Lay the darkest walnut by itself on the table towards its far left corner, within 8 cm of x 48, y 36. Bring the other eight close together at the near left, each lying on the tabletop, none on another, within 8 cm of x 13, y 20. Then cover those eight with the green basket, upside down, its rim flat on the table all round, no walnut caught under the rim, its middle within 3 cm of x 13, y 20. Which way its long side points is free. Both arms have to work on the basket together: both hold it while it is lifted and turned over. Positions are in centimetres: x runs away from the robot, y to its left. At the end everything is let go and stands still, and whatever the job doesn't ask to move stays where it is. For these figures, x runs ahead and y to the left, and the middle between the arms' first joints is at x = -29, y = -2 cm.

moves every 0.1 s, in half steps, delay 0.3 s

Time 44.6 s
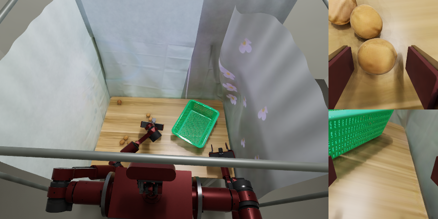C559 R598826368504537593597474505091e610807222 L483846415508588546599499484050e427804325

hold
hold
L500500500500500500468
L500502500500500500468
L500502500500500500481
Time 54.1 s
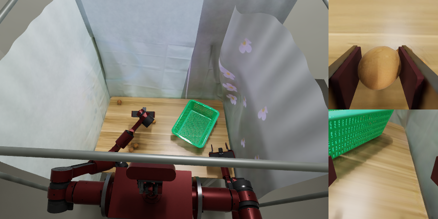C559 R598826368504537593597474505091e610807222 L464829427504590544600499495033e423797337

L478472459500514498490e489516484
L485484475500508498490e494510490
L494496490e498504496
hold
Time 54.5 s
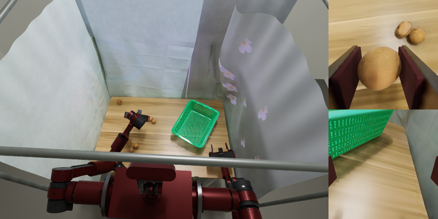C559 R598826368504537593597474505091e610807222 L458820416511591541598497480033e420801333

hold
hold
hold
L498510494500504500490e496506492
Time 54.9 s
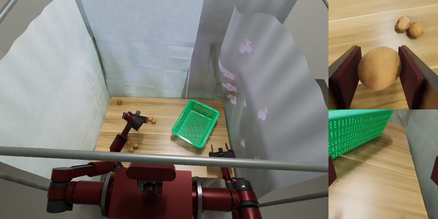C559 R598826368504537593597474505091e610807222 L457818414512591541597497478033e419803331

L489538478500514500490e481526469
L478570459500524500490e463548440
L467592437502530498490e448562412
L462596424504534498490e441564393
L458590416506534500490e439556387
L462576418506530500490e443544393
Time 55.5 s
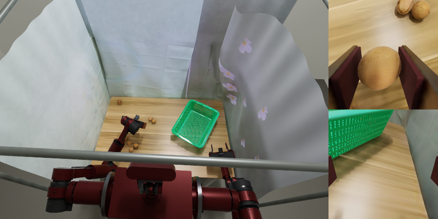C559 R598826368504537593597474505091e610807222 L453828407518590539593497464033e414809322

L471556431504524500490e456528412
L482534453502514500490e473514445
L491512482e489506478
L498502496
